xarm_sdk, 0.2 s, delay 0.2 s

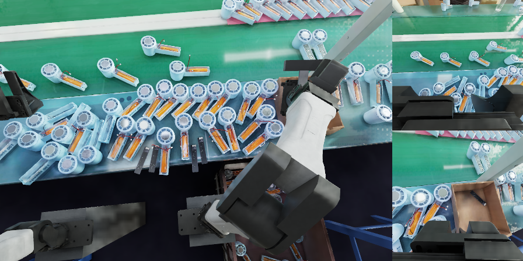R 302 -510 97, 50 -28 -82, -22 -96 19, 8. L 333 226 213, 70 -1 -71, -3 -100 -1, 74. Camera 71 -192 671, 32 -3 -95, -10 -100 0
right.set_servo_cartesian([302.2, -510.4, 97.1, 166.9, -32.6, -5.7])
right.set_gripper_position(87)
left.set_servo_cartesian([333.5, 226.4, 213.3, -179.4, -44.7, -2.0])
left.set_gripper_position(850)

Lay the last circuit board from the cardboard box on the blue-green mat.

right.set_servo_cartesian([373.9, -645.3, 104.5, 156.0, -42.4, -0.6])
right.set_gripper_position(0)
left.set_servo_cartesian([333.4, 226.4, 213.1, -179.4, -44.6, -2.0])
